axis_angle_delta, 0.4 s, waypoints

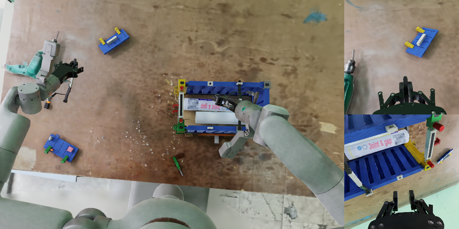R 437 -96 308, 35 33 -88, -5 94 33, 22. L 513 453 129, 68 -13 -72, -13 -99 5, 8. Camera 265 32 1150, 12 2 -99, 16 -99 0

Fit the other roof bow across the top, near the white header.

right position: 0.8 8.6 4.9; rotation: 0.83 0.55 -0.09 25.8; gripper: 2.2
left position: 2.1 -7.8 11.2; rotation: -0.16 -0.66 -0.73 26.2; gripper: 0.0
